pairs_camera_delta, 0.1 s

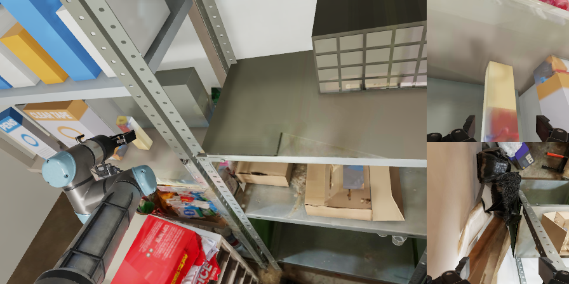R 555 105 337, 41 13 90, -91 0 41, 87. L -301 -20 970, 20 -29 94, -94 23 27, 80. Camera 929, -35 -59 -73

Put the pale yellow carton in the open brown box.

L: position x=+1 y=-14 z=+17 rotation rx=+3.7 ry=-0.4 rz=-0.2 grip=-1
